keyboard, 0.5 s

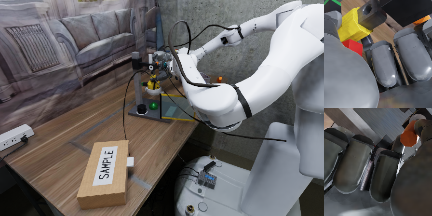R -30 270 948, -12 25 -96, 99 -5 -14, 15, tips -39 -148 233, -38 -175 233, -13 -141 136, 7 -140 130, 21 -146 122. L -51 332 885, -92 21 32, 33 0 94, 28, tips -60 151 219, -60 189 219, -25 149 130, -6 151 126, 10 156 118. Camera 546, 0 51 86, 100 0 0

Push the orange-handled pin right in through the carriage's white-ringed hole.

R> d5 w14 x15 L> x28
